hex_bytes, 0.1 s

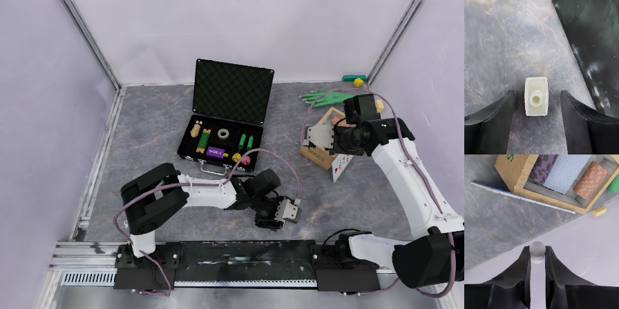R 330 658 402, 2 89 46, 13 -45 88, 15. L 126 835 220, 69 66 -29, -37 -1 -93, 48. Camera 859, -2 87 50, 100 3 0

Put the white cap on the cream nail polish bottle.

7C97EA7F27F0805864FFF800800800800800800F4C
